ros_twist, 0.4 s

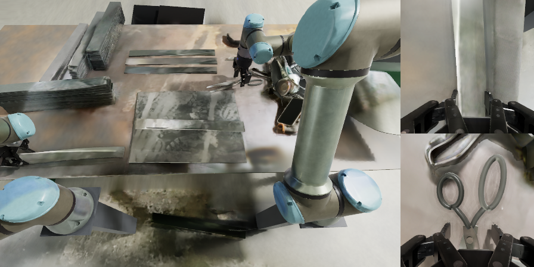R 618 -235 19, 0 0 -100, -95 -32 0, 71. L 209 683 13, 0 0 -100, -100 -2 0, 47. Camera -117 -1 747, 50 -3 -87, -3 -100 1

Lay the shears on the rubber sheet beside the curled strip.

right_twist: {linear: {x: 0.001, y: -0.001, z: -0.009}, angular: {x: 0.00, y: 0.00, z: 0.00}}
right_gripper: {position: 0.050}
left_twist: {linear: {x: 0.000, y: 0.000, z: 0.000}, angular: {x: 0.00, y: 0.00, z: 0.00}}
left_gripper: {position: 0.007}
